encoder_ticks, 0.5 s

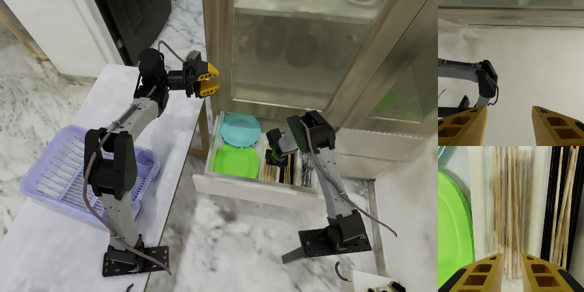R joints 11 160 78 3 5 25, 404 -239 -264, 21 -4 -98, -25 -97 -1, 15. L joints -16 120 94 30 80 -95, 441 20 290, -9 -100 0, 3 0 100, 42. Camera -87 43 860, 47 -2 -88, -9 -100 -2
2178,3868,2937,2083,2109,2338,15,1869,3414,3112,2388,2955,966,42

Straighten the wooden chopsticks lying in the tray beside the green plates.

2188,3915,2974,2090,2122,2352,14,1869,3414,3112,2388,2955,966,42
